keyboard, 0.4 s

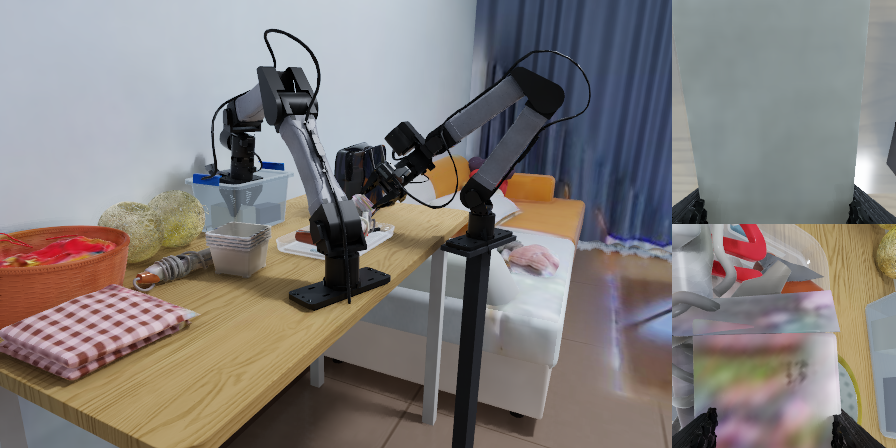R 73 255 1138, -77 55 -31, -63 -67 39, 41. L -247 292 1202, -11 99 6, 50 0 87, 48. Camera 349, 0 26 96, 100 0 0

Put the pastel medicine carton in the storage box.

R> a1 r1 w1 x3 L> x2
